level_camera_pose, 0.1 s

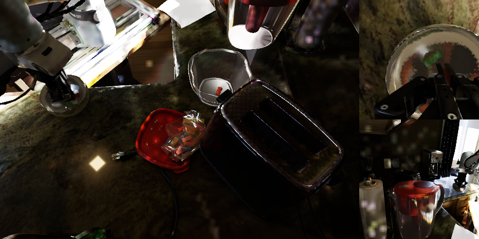R -303 533 347, -1 100 1, -30 -1 96, 9. Camera 568, 0 89 46, 100 0 0
R424633337499600501470499596009

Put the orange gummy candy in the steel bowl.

R423634335500600502471498596023
